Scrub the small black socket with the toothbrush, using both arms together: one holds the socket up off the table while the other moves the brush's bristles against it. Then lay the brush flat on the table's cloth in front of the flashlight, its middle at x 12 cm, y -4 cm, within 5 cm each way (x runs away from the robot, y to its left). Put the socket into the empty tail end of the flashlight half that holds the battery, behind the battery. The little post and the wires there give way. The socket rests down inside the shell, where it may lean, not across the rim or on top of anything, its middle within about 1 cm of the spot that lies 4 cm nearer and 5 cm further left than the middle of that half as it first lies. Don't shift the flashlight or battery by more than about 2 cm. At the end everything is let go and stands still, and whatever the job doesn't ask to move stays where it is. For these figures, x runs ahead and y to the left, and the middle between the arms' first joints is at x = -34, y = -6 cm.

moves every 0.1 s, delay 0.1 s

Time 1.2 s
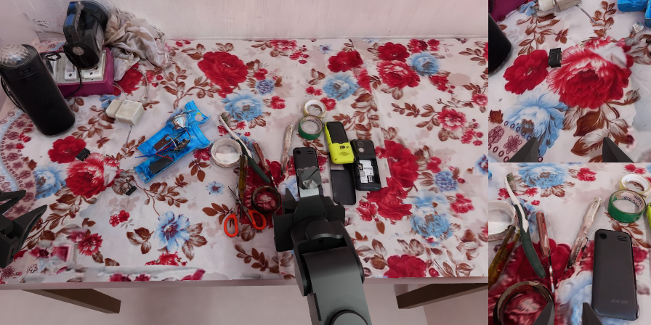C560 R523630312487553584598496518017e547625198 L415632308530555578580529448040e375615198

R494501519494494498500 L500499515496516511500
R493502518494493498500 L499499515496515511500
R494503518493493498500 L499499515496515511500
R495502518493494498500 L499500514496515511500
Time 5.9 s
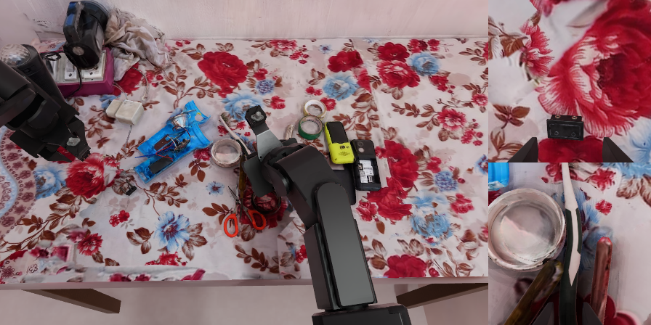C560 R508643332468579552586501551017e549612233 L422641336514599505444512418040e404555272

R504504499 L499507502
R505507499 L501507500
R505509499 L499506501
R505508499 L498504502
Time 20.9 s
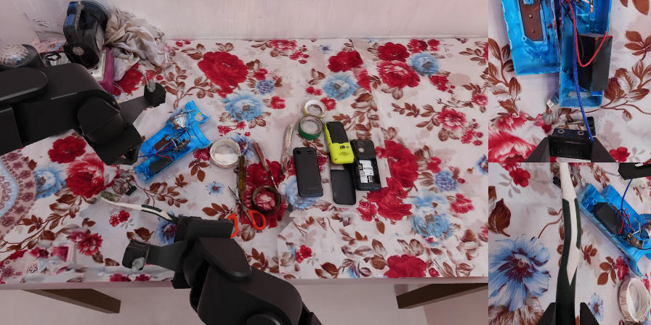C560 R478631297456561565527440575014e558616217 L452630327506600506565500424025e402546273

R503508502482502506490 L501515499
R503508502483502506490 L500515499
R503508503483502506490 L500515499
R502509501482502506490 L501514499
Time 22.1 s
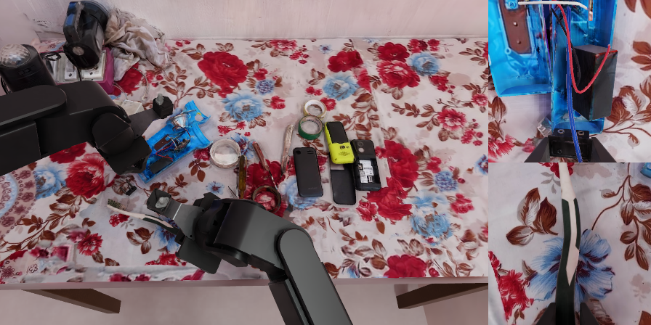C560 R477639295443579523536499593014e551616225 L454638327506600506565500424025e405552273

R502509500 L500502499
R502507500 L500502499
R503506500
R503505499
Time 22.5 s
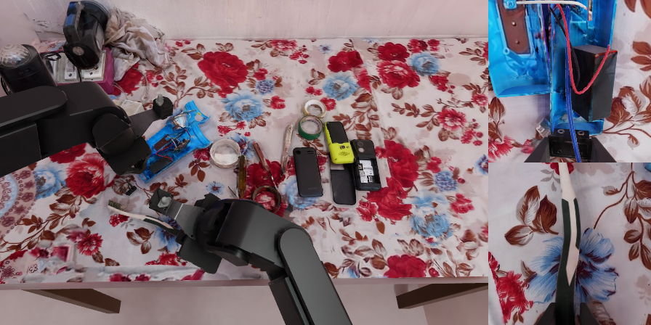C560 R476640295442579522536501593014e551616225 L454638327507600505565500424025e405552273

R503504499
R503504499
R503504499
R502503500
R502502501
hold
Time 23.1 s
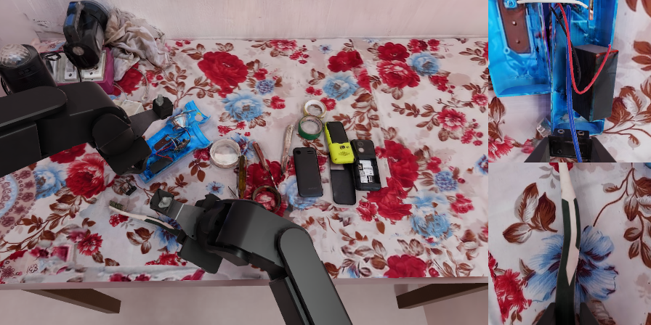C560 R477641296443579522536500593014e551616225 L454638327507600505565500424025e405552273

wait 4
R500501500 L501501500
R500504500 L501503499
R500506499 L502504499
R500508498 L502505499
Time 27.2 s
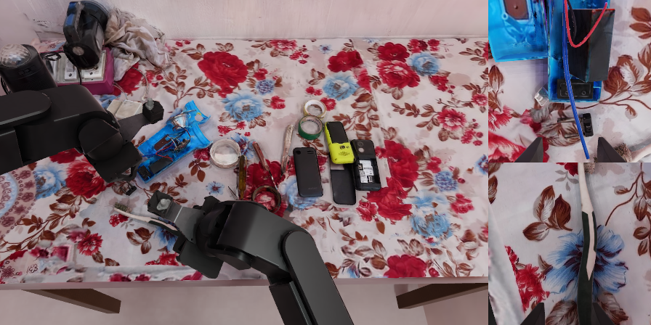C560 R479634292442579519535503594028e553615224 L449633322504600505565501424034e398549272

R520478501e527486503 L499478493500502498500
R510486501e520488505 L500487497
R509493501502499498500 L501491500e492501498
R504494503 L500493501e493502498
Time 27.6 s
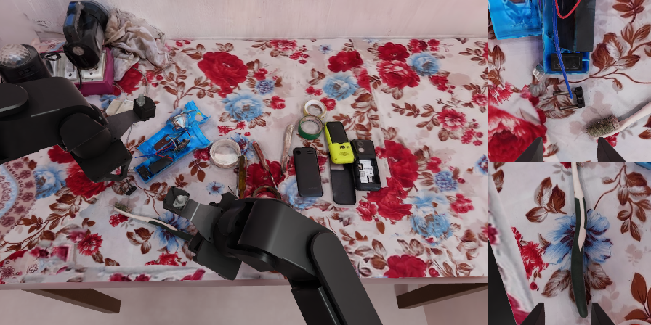C560 R484631291443579521536502593028e559613224 L448628320504600504564500423034e394546271

R502494503 L500494501
R502493503 L498499498
R502494503 L498499498
R503495502 L498499499
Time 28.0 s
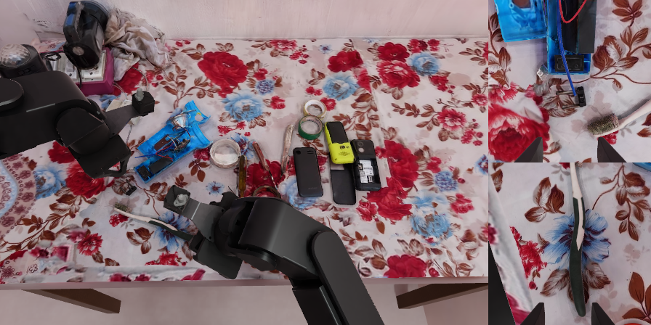C560 R484630292443579521536501593028e559613224 L448627321505600505564501423034e393546270

R503498501
R503499500
hold
hold
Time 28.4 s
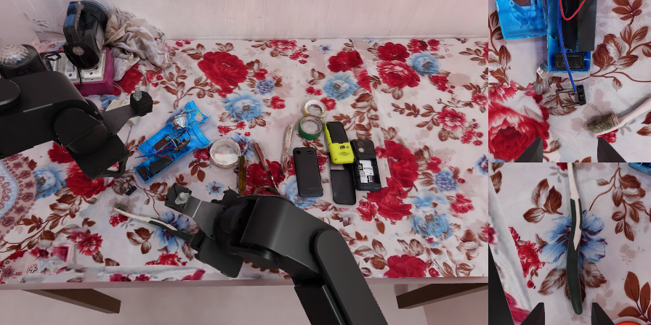C560 R484629292442579521536501593028e560612224 L448627320506600505564500423034e392546270

hold
hold
hold
hold
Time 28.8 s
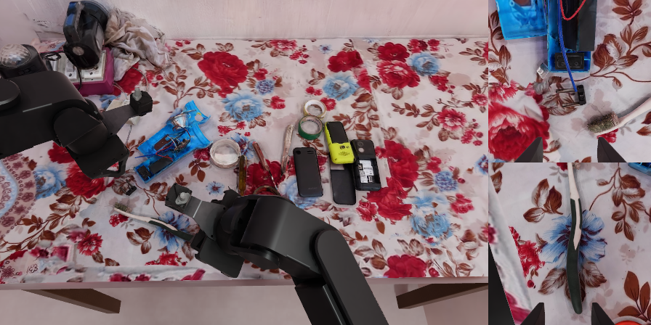C560 R485629292443579521536501593028e560612224 L448627320506600505564500423034e392546270

hold
hold
hold
hold
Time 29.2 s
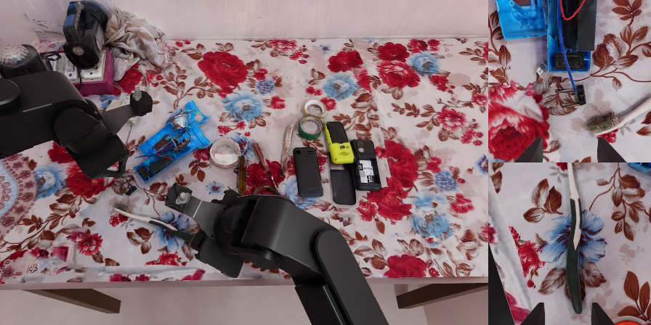C560 R485629292443579521536501593028e560612224 L448627320506600505564500423034e392546270

hold
hold
hold
hold
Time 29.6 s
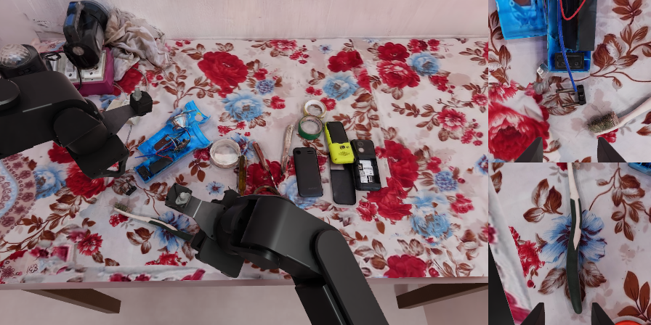C560 R485629292443579521536501593028e560612224 L448627320506600505564500423034e392546270

done
